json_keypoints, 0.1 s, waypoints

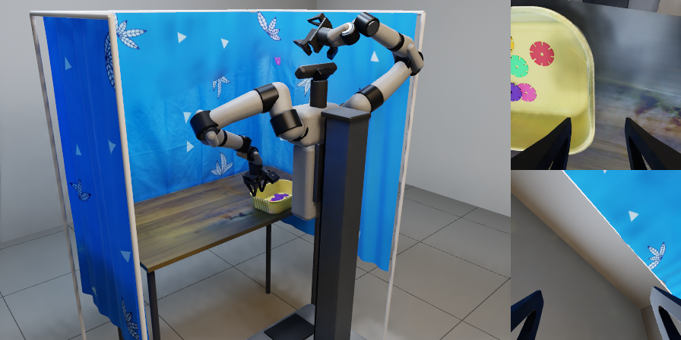R 98 -25 738, 99 2 11, 7 66 -75, 89. L 253 55 97, 2 -11 -99, -15 98 -12, 45. Camera -1081 1152 824, 73 -59 -34, -63 -78 0
{"right": {"points": [-21.1, -27.5, 724.7, 94.2, -60.9, 779.0, 101.9, 11.2, 697.7]}, "left": {"points": [249.9, 68.5, 216.2, 248.0, 86.8, 93.3, 257.5, 23.1, 100.8]}}

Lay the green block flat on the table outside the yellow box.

{"right": {"points": [-18.4, -28.0, 724.3, 96.9, -61.6, 778.5, 104.7, 10.5, 697.2]}, "left": {"points": [249.8, 69.9, 216.1, 247.1, 87.3, 92.9, 257.1, 22.8, 101.1]}}
